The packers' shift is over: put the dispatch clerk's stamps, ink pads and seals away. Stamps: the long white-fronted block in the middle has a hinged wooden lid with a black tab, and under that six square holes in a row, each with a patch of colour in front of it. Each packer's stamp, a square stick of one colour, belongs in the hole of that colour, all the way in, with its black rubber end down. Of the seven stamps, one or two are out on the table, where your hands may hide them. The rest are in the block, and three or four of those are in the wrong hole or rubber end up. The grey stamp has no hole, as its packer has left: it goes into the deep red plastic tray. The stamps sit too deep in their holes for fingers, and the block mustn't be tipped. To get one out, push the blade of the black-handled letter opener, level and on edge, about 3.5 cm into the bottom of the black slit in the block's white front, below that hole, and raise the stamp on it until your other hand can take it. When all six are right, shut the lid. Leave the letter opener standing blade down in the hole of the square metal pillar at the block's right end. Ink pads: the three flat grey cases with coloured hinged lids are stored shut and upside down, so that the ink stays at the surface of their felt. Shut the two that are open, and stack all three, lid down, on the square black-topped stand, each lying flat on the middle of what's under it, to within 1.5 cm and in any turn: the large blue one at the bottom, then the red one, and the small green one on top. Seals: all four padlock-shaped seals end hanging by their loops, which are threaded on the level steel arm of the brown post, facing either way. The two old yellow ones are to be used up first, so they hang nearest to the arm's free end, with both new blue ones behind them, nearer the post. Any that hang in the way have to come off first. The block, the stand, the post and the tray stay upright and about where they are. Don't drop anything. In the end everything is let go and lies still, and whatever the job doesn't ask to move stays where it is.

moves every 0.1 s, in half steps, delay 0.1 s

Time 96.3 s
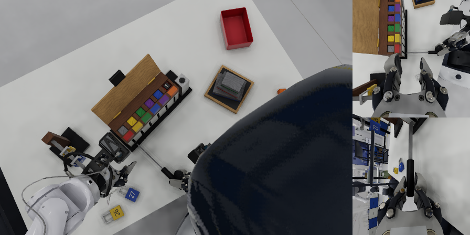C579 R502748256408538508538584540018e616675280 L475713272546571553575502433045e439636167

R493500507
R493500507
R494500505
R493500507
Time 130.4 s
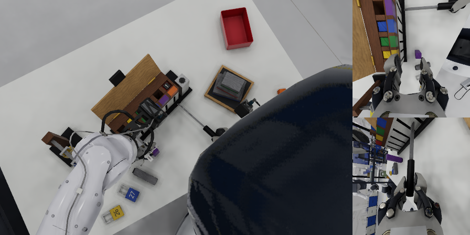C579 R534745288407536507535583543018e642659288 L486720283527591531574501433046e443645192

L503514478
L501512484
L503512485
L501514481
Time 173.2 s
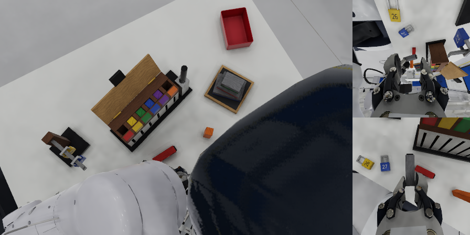C579 R496732262440573532549502587022e609683257 L459718246531592522444499583046e493603248

R534472514496508499490 L522518518e491486496
R533472515498508499490 L524516521
R545462523497510498490 L526522523
R550452530496512499490e539496476 L533526525
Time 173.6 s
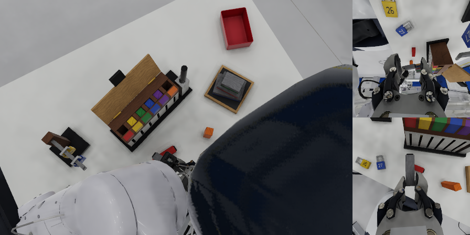C579 R504725266443574534555503584022e615683254 L464722250531592522444499583046e492603248

R532468520498508499490e526500462 L523518516e486490495
R535474517494510498490 L528522519e480488494
R543466525495512497490 L535528534
R536466529498510499490 L534524531
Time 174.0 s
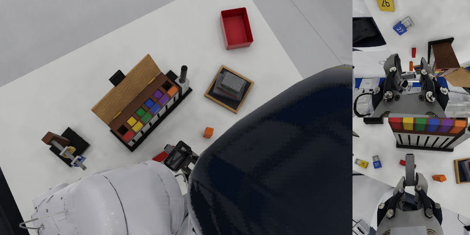C579 R512718271447576536560504580022e621682251 L469727254531593521445500583046e491602248

R533474530496510499490e519496472 L537528528e491504499
R542474538497512498490e519496465 L541536533e485504497
R545476543494514498490 L551538542
R542478548494514498490 L551540542
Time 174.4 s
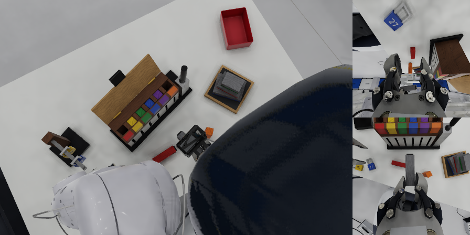C579 R520713279451578539567505574022e624682248 L475734261531593521445500583046e490604248

R540484559498514496490 L552542538e488520499
R534490560498514496490e504500491 L552542538e478520497
R533492564497514498490e501500488 L532522527
R535492563494514498490 L516506511
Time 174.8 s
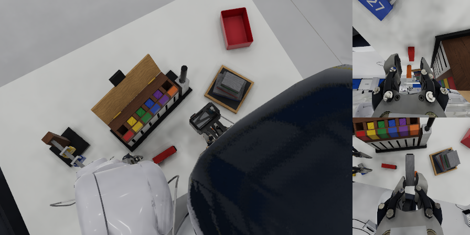C579 R528710290457581541573505568022e626681249 L484742268532593521445500584046e489608248

R534492560497514498490
R533492564499514497490 Le482496495
R533494564497514498490 Le480494494
R532494563497512498490e493502510 L502498504
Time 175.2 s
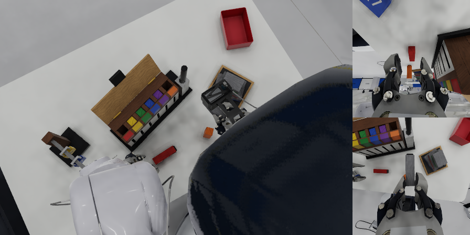C579 R535709302462583541580506560022e626681251 L485742268532592521445500584046e487608247

R533496564498512496490e490502510
R532498566497514498490
R529498564497514498490
R526502564498512496490
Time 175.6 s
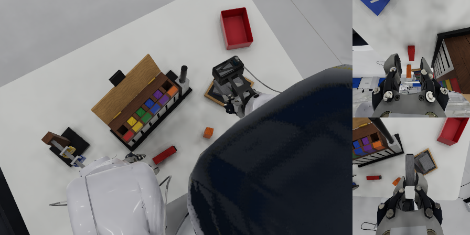C579 R541709314468585542585506552022e624681254 L485742268532592521445500583046e487608247

R524508568498512496490
R524510568498512496490
R521512565497512498490
R516516565497510498490
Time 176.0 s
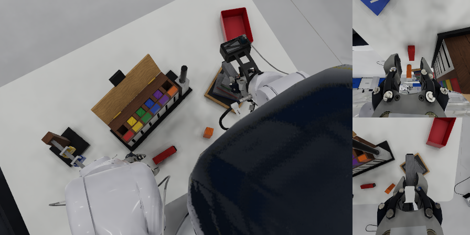C579 R546711327473587542589505545022e622681260 L485742268532592521445500583046e486608247

R513520565498510496490e492492540 Le489498498
R511524566499510497490e492490543 Le489498498
R511524568499510497490
R511526566497510498490
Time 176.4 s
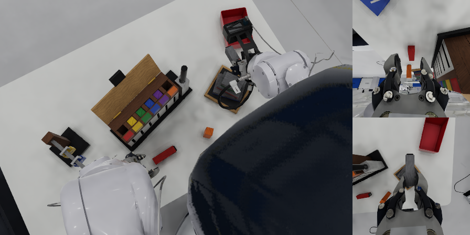C579 R548716340478588542592504539022e619680267 L485742268532592521445500583046e485608247

R511524566497508498490
R509524564497508498490
R507524563499510497490
R506524562499510497490e483484542
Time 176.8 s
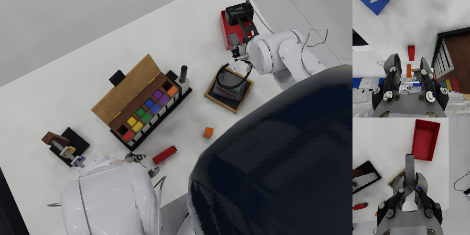C579 R551721353482589542594503533022e615678274 L485742268532592521445500583046e485608247

R506526562497510498490e481480545
R512524567498510496490
R506512541
R503510534500504500490
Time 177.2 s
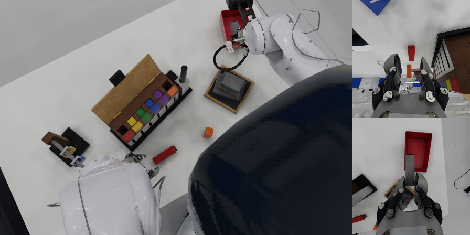C579 R553727365487590541596502527022e610675281 L485742268532592521445500583046e485608247

R503516538500504500490
R506516538498506499490
R500506522
R499504519498502499490
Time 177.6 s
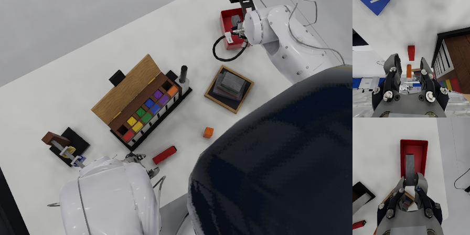C579 R553729371489591541597502523022e606673285 L485742268532592521445500583046e485608247

R501508520
R501506520500504500490
R500504517
R500504514e497490515
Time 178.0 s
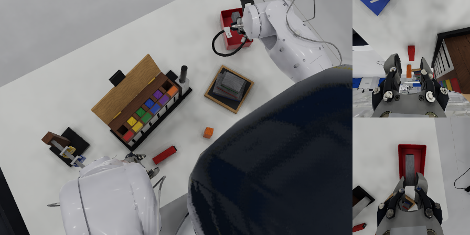C579 R554731375490591540598501522022e604672287 L485742268532592521445500583046e485608247

R503506514498502499490e499488516
R506504516
R503502517
R500500510
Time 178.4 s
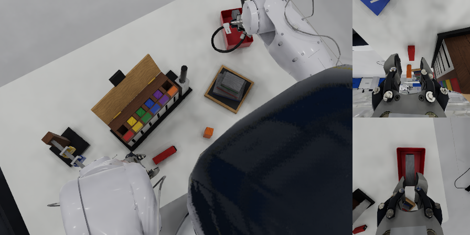C579 R554732377490591540598501521022e603670289 L485742268532592521445500583046e485608247

hold
hold
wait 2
R500524493493502500490 L507516507
R502548487487502498490 L514532512
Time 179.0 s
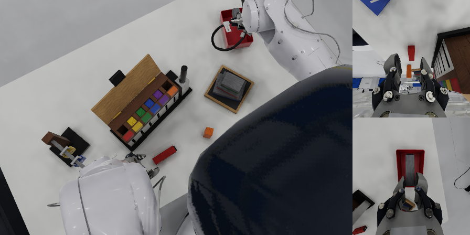C579 R554733378490592539598501521022e602669290 L485742269532592521445500583046e485609247

R501560488489502498490 L521542512
R499558494 L524544511
R498538496 L522544510
R501518496 L520542509
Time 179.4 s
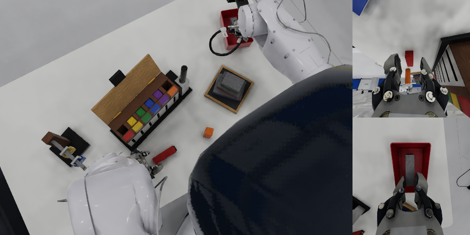C579 R554744376492594534598501520022e598668291 L488750272532592522445499583046e485615247

R499502502499500502514 L514526505498500499460
R500500500499500502512 L507508500498500499460
R502500501500500500509 L504502498498500499464
L504502498498500499479
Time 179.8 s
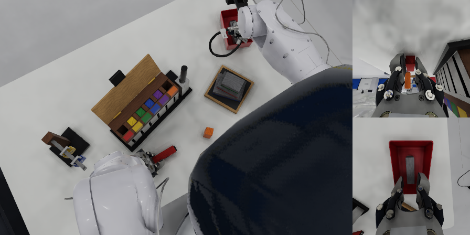C579 R554745376491594534598502520032e598668291 L490755273532592521445500583023e485620247

L503500499500500500479
L504500498500500500479
L504500498
R501470498 L502470497498496499490
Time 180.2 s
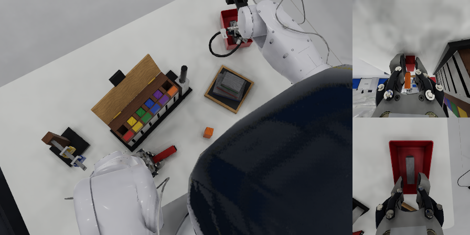C579 R554745376491594534598502520032e598668291 L490755273532592521445500583023e486619247

R502440497 L501438498497490501490
R500424500503500499510 L499438502497482501490
R502426497503500499510 L499454497497476501490e475446490
R502428494502500501507 L500464493496474499490e465454483
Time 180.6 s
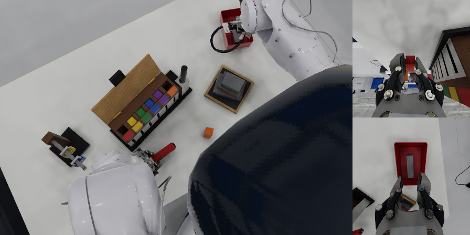C579 R554734375492594533598502520038e602669291 L490745273529593522437501578023e486610247

R503428492 L501464498496474499490
R503428492 L502468501496474499490
R503428492 L501468498497474501490e469466481
R503428492 L498468496496474502490e463464477
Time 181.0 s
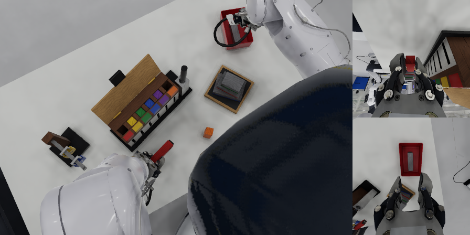C579 R555719373491594533598502520042e606668292 L489739272524594524423504564023e482602245

R500434493e533474530 L503466499496472499490
R501442496e555452547 L503470499498478499490
R507462500 L500482500498486499490
R510480507 L498480499496482499490
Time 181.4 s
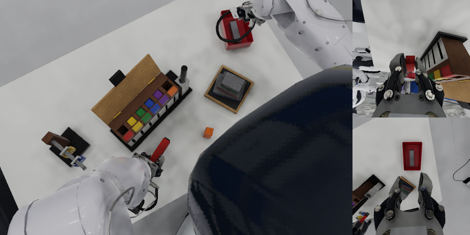C579 R555708371491594533598503520042e613663297 L489733271520595525413505550023e477595241

R500496500 L498472499496476499490e481474482
Re513482514 L498472499497478501490e479474481
Re515478517 L501482498500486500490
R505496506 L503486499498488499490
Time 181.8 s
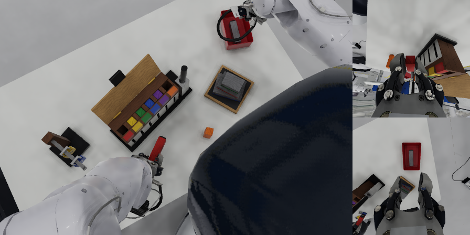C579 R555707371491594533598503520042e615660299 L489729271516595525407506536023e475591239

R502496504 L498486499497486501490
L499482502497486501490
Re513482514 L500484500498486499490
Re516478516 L497484501498486499490
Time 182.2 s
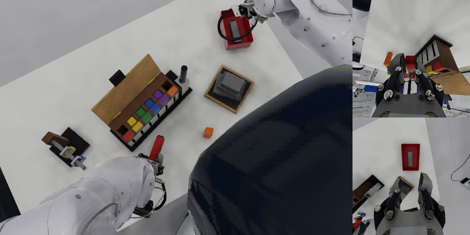C579 R555706371491594534598502520042e616659300 L489726270514596525404507527023e474589237

R507498505 L498488499498490499490
L499492502
hold
hold
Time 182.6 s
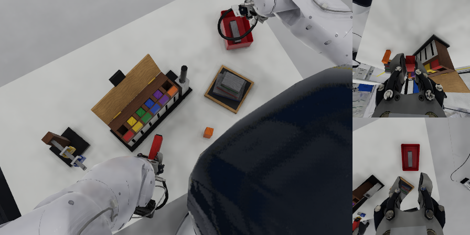C579 R555706371491594534598502520042e618657302 L489724270513596525403507522023e474587236

hold
hold
L497484498496482499490
L497470498491466499490
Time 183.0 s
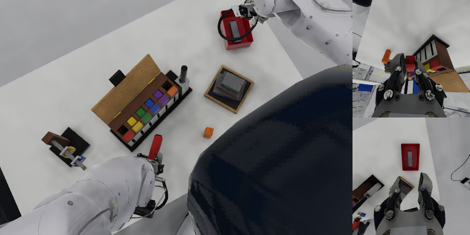C579 R555706371491594534598502520042e618657302 L488723270511597524402508515023e473586235

L499464502492464494490
L498466503490464493490
L495470504490464493490
L497472508491466492490
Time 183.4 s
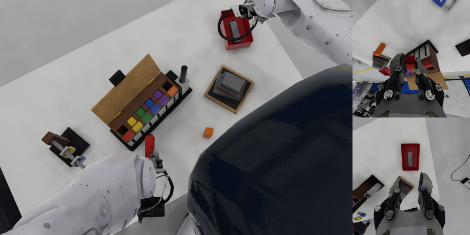C579 R555706371491594534598502520042e618657302 L487717269510598519401511491023e471582232

L494474508491464489490
L492476512491464489490e471498475
L489480512490466486490
L491482513491466484490
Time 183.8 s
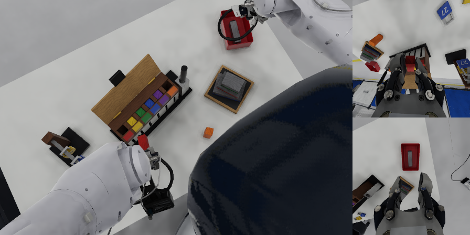C579 R555706371491594534598502520042e618657302 L486712269513598514408517464023e467580227

L490484510491466484490
L493484510490468483490
L490486510490468483490
L489486512490466483490
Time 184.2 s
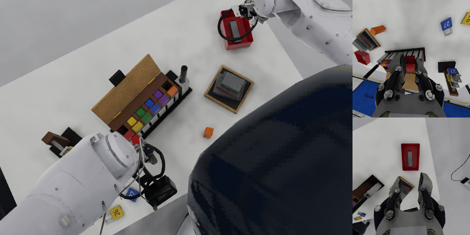C579 R555706371491594534598502520042e618657302 L485709270523597510423524441023e461581223

L490486510490466483490
L490484510491468482490
L490486510492468480490e470518477
L488486511491468482490e468520476
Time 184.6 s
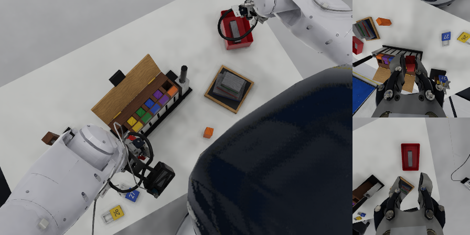C579 R555706371491594534598502520042e618657302 L484706272534594509444528422023e457583220

L490486510490468479490
L492486512493468478490
L489488509492468480490
L489490509490468479490
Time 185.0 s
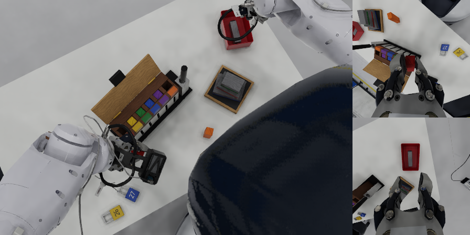C579 R555706371491594534598502520042e618657302 L483702273547587512471528408023e451588215

L486492513493468478490
L485494514494470477490
L485496514495470475490
L483500515496468478490
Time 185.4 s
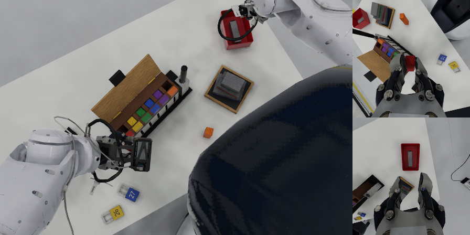C579 R555706371491594534598502520042e618657302 L482700275557580519495527404023e447592211

L483502515496468478490
L483502517497470476490e477538474
L481504516500470476490e477542474
L482506519500468476490
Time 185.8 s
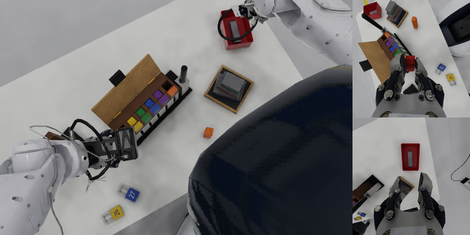C579 R555706371491594534598502520042e618657302 L479700279565570531521523405023e443598207

L481508521500470476490
L479510520500470476490
L478512519501468477490
L479510520503470475490
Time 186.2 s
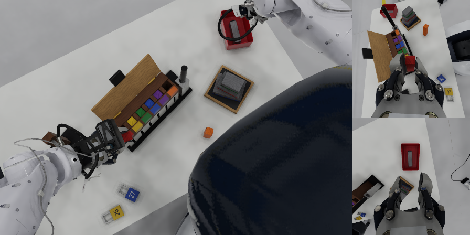C579 R555706371491594534598502520042e618657302 L476701283568557546546516413023e440606204

L482510519501472477490
L484510516500476483490
L488508511500482486490
L490506508500490493490e496522488
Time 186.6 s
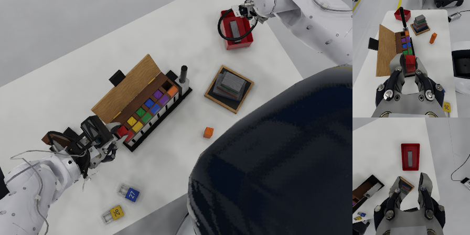C579 R555706371491594534598502520042e618657302 L473702287566546560564508423023e439612201

L490506508500490493490e496520488
L490502510501486488490
L489506509501484488490
L487506508501484488490
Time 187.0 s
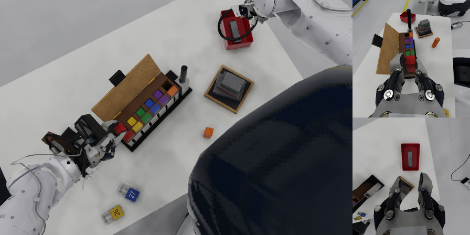C579 R555706371491594534598502520042e618657302 L471703289563541565571503429023e438616199

L492506504500492493490
L496504502
hold
hold
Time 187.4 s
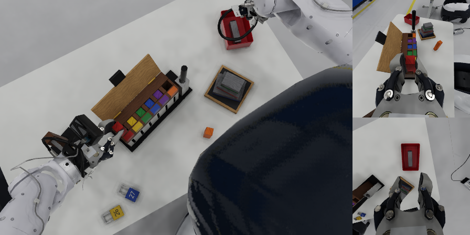C579 R555706371491594534598502520042e618657302 L470703290562538569574500433023e438618199

hold
L496512512485500497490
L494518520473500493490
L494512520481502496490
L495512511490500500490
